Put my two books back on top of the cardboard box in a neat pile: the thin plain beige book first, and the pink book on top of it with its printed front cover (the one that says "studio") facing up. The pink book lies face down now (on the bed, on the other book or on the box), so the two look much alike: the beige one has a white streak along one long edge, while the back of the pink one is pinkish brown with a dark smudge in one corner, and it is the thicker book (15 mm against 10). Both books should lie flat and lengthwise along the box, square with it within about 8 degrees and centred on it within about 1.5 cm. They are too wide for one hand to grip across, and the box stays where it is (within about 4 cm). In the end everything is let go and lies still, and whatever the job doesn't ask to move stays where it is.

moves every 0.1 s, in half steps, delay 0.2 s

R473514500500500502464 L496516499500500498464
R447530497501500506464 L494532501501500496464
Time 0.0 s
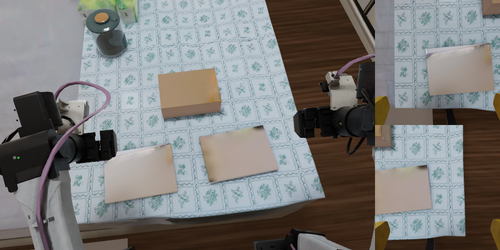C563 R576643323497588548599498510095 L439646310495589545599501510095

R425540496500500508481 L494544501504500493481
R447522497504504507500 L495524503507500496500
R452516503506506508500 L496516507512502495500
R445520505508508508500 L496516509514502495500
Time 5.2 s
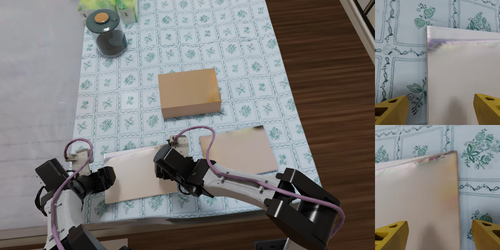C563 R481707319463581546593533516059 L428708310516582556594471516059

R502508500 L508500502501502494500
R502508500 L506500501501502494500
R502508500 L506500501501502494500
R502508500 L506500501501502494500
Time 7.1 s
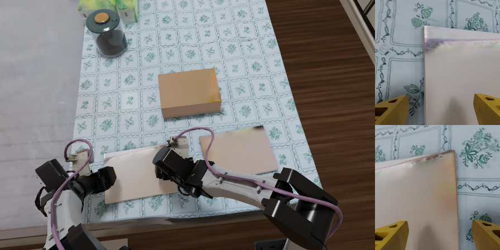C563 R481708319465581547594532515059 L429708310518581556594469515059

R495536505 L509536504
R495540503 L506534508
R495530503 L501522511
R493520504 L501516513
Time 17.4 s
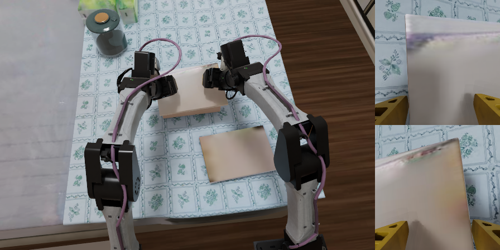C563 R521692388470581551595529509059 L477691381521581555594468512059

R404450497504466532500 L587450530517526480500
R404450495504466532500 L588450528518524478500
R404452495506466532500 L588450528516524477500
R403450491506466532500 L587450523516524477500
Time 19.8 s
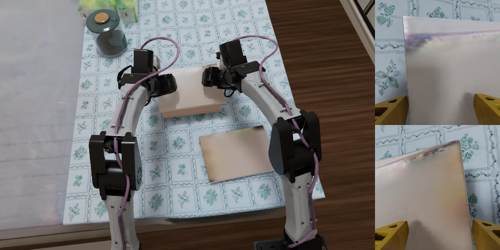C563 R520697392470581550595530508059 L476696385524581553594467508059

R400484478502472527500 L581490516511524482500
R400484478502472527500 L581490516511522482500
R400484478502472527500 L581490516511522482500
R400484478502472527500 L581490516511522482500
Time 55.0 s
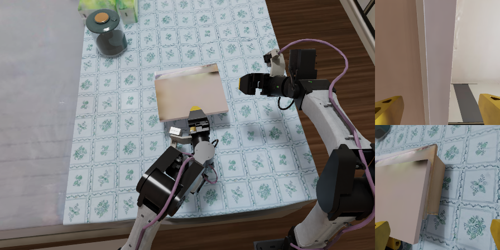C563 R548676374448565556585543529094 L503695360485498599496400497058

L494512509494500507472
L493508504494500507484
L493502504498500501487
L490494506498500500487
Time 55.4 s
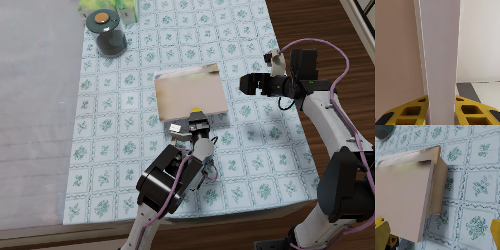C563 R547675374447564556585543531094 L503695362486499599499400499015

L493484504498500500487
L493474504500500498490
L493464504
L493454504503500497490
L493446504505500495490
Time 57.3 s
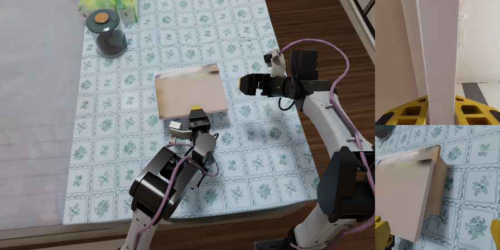C563 R548675374447564556585543531094 L503693362486505599501400505015

L491430502519498490490
L494448501516498492490
L496464499514498493490
L496468499512498495490
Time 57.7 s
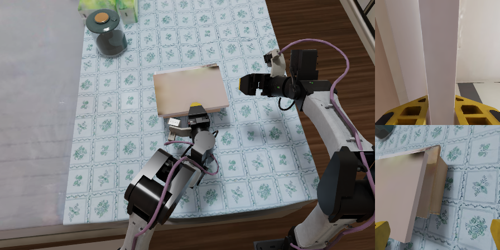C563 R548675374447564556585543531094 L502688363486501599499400501015

L496468499512498493490
L496468499512498493490
L496468499512498493490
L498468500512500493490
L498468500512500493490
L496468499512498493490
L496468499512498493490
L496468499512498493490
L496468499512498493490
L498468500512500493490
L498470500512500493490
L498474500510500494490
L498478500509498496490
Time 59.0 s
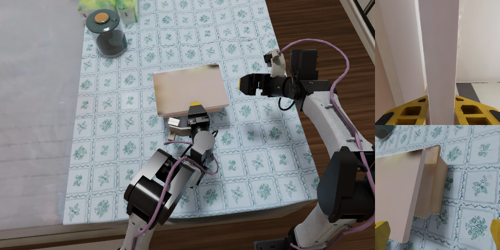C563 R548675374447564556585543531094 L502687363486500599499400500015

L498480500507498496490
L498480500507500498490
L498482500507500498490
L498482500507500498490
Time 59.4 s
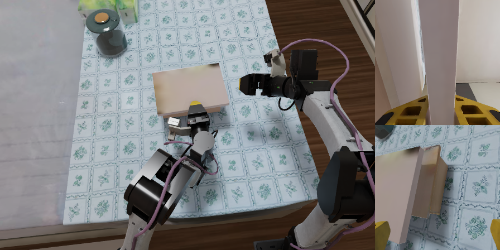C563 R548675374447564556585543531094 L502686363486499599498400499015

L498458500504500509490
L499432498499500522490
L497412497496500534490
L499406498494500542490
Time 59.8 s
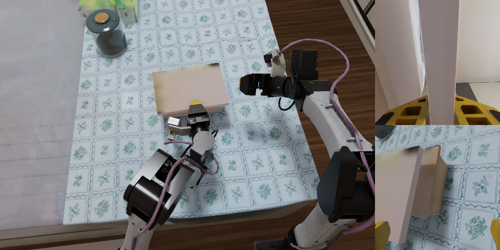C563 R548675374447564556585543531094 L502684363486499599500400499015

L500418500490500547490
L505434505485500552490
L506438508483500553490
L508432508483502553490
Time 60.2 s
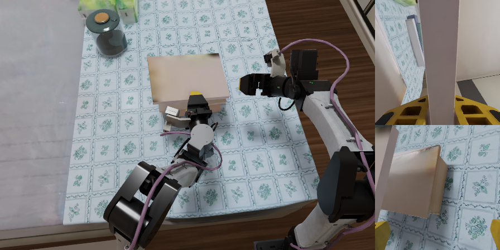C563 R548675374447564556585543531094 L501668361485496599517401498015

L507450506480500580490
L507470506479500608490
L506492508478498631490
L508502508477498643490
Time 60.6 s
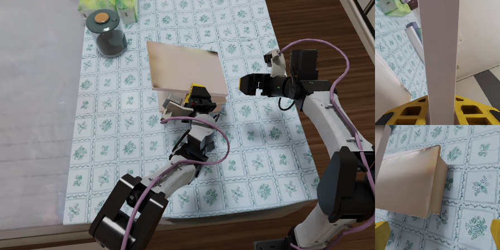C563 R548675374447564556585543531094 L502659361486498599545411505015

L508498508478498647490
L506492508480498648490
L506490508482498650490
L506488508482498650490
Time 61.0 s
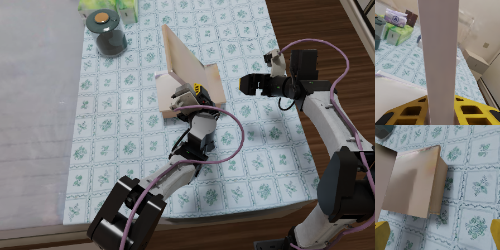C563 R548675374447564556585543531094 L502660361486501599593467513015

L508488508484498648490
L508488508482498648490
L508486508484498648490
L508486508484498647490
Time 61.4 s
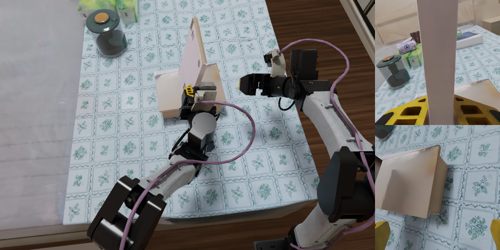C563 R548675374447564556585543531094 L502660361486501599594530513015

L506516510487500620490
L504546509492500593490
L504546509496500557490
L500572508495500546490
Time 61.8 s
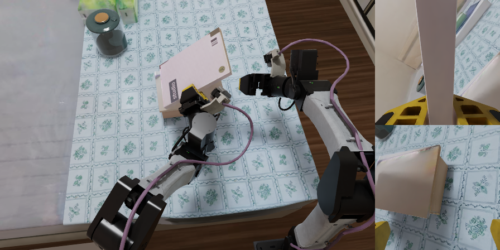C563 R548675374447564556585543531094 L501661361487500599550586507015

L498584508495500544490
L499560506501500529490
L499560506502500527490
L499550506504500526490
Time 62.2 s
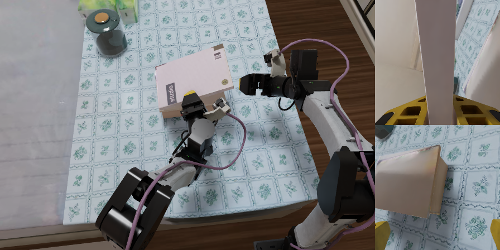C563 R548675374447564556585543531094 L501671361487502599529596502015

L501546506507502522490
L499536506504500516490
L499534504503500513490
L499528504503500511490
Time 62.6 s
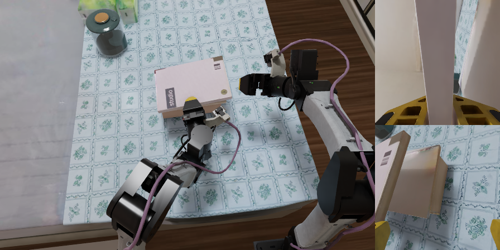C563 R548675374447564556585543531094 L500680362487502599514599500015

L499530504506500510490
L498534501504500509490
L498536501502500507490
L500530502503502505490
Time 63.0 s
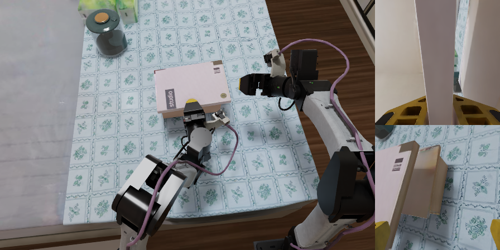C563 R548675374447564556585543531094 L500682362487501599506600500015

L500526502503502505490
L500528502503502505490
L500528502
L500526502
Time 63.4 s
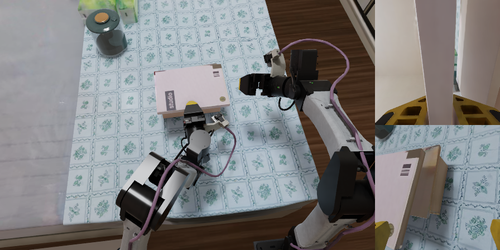C563 R548675374447564556585543531094 L500685362488500599500600500015

L500522500
L500518500
L500516500
L502516500
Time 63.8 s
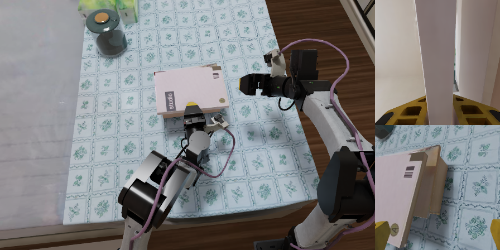C563 R548675374447564556585543531094 L499687362488500599498600500015

L502518500
L501518502
L501518502
L501530502501500496490
L503542505502498499490
L503550505
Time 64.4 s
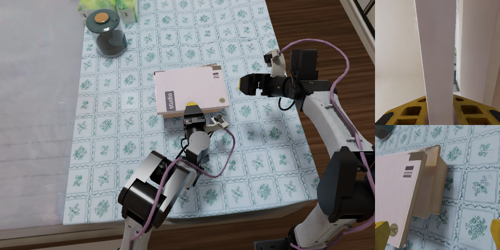C563 R548675374447564556585543531094 L499687362488500599498600500015

L502548507
L504534507503498497490
L504512507508498494490
L504514507508498494490
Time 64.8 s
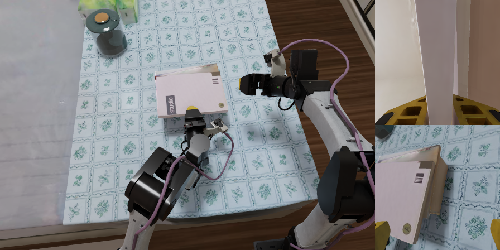C563 R548675374447564556585543531094 L499694362488502599496600498015

L504518507506498493490
L504524507505496495490
L504522507503498495490
L502522507503498497490
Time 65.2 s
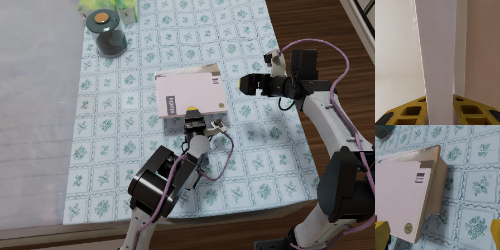C563 R548675374447564556585543531094 L500695362488500599496600499015

L503524505
L503522505
L503522505
L503522505
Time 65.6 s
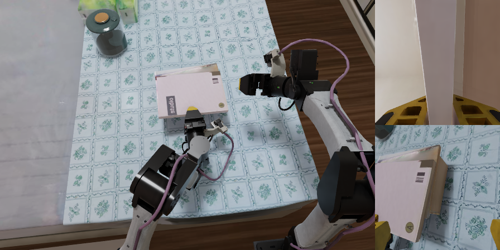C563 R548675374447564556585543531094 L500695362487499599496600500015

L503522505
L503520505
L503522505
L503520505
L503522505
L503530505500498498540
L503538505500498498540
L505548497497498497540
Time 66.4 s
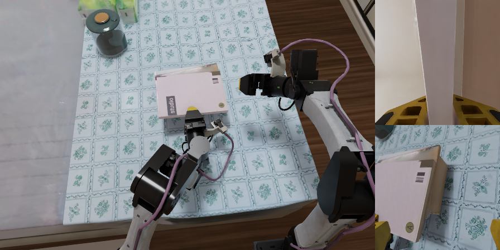C563 R548675374447564556585543531094 L500695363487498599497600502025

L505578487485500502514
L508582467478502505508
L510590451472502505500
L517588430468506506500
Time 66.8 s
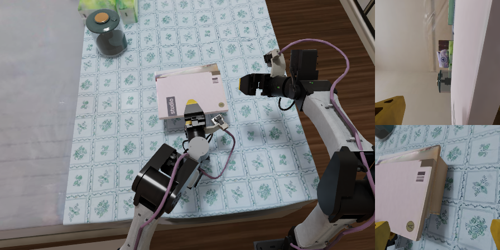C563 R548675374447564556585543531094 L500690363486490599502599510066

L518572426468506504500
L510556441473504502500
L502558466480500456500
L496574483482498413500
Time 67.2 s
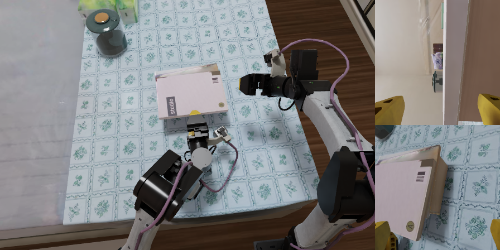C563 R548675374447564556585543531094 L503691353491495599505600506066

L493584488484498381500
L495584488488500363500
L497580489491500354500
L497578489492500348500
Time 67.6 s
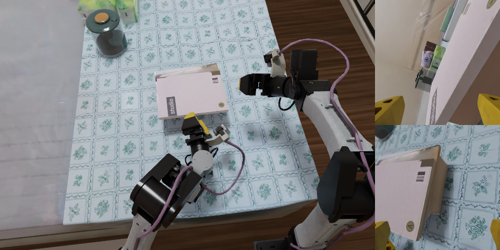C563 R548675374447564556585543531094 L504691352490495599546588509066

L496578484474494387528
L495578480456490429528
L494578476439490462515
L493590471428490482500
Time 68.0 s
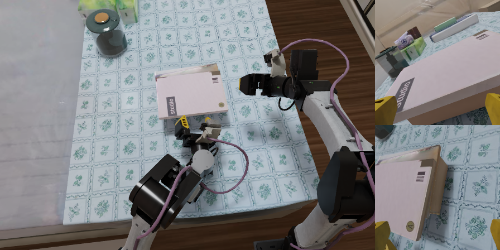C563 R548675374447564556585543531094 L504689352488499599594532511094

L489608470421490495500
L488620466417492502500
L485624459414492506500
L482620454414492506500
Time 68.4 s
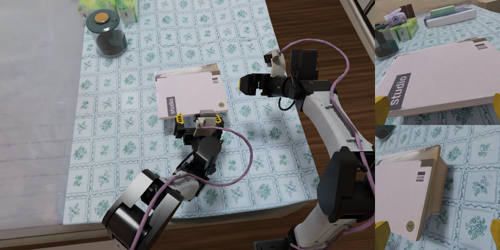C563 R548675374447564556585543531094 L504685351488519597598515509094

L479614450414492506500
L475608444414492506500
L467604440414492506500
L463600439415490504500
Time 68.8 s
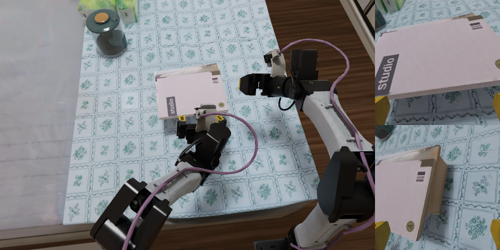C563 R548675374447564556585543531094 L507688351490540591599511506094

L464596436415490504500
L464594436415490504500
L464598436415490504500
L464608438412490505500
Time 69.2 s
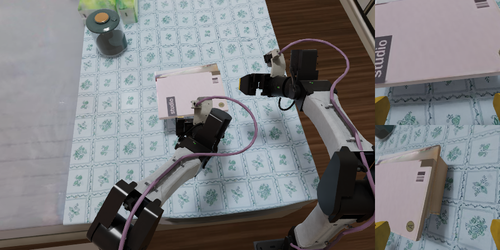C563 R548675374447564556585543531094 L506688350492562578600505506094

L464618436412492507500
L467618434415492510500
L467608432425494510500
L471598433435494513500
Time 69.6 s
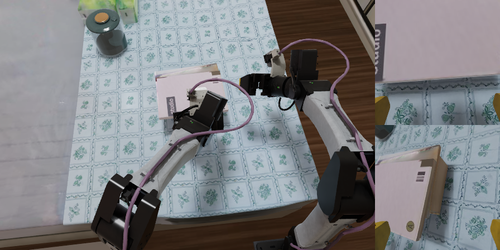C563 R548675374447564556585543531094 L505689351496578563600498508094

L469592433445496515500
L470586437453496517500
L472584439456496518500
L470580445461496517500
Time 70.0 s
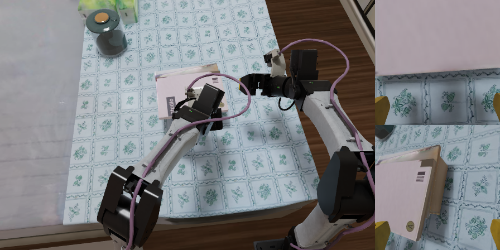C563 R548675374447564556585543531094 L505692350499586552600497508094

L472578448463494518500
L471576450463494518500
L471576450463494518500
L471576450463494518500
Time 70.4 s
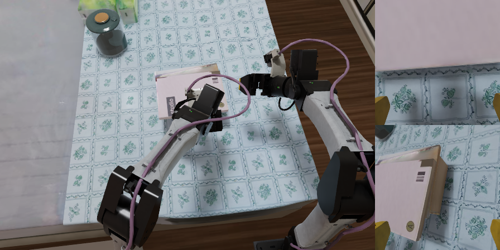C563 R548675374447564556585543531094 L505693349499586550600497508094

L471576452465494518500
L471576452465494518500
L471576452465496518500
L471576452465496518500
L471576452465496518500
L471576452465496518500
L471576452465496518500
L471570452467496519500
L474552456471496516500
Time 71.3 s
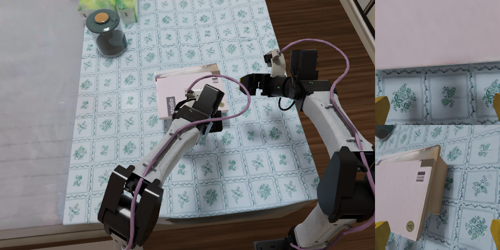C563 R548675374447564556585543531094 L505694349498587548600497509094

L478530464479496511500
L481518469484498508500
L482516473485498509500
L484516473485498509500
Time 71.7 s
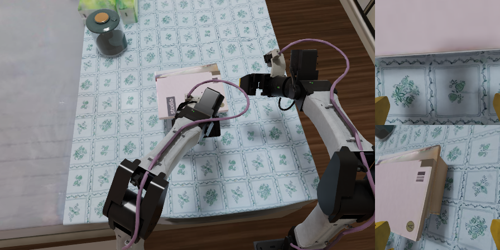C563 R548675374447564556585543531094 L503700346494591542600502510094

L484516473485498509500
L484516473485498509500
L484516473485498509500
L486514474485498509500
L487514476488498507500
L488510481490500506500
L488510481490500506500
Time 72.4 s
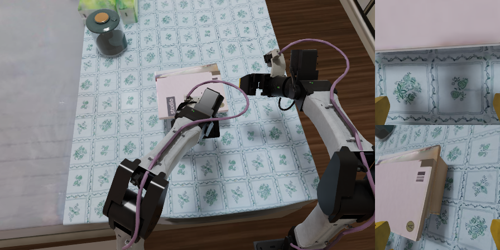C563 R548675374447564556585543531094 L503701345493591540599503510094

L488510481490500506500
L491508496492500506500
L491506512495498505500
L492504525497498505500
L489504528497498505500
L489502528497498505500
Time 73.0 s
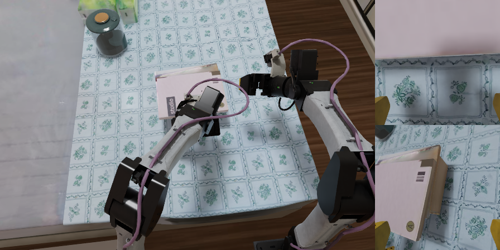C563 R548675374447564556585543531094 L503700348493591541599502511094

L489502528497500505500
L487502528497500505500
L485506527497500505500
L486506521
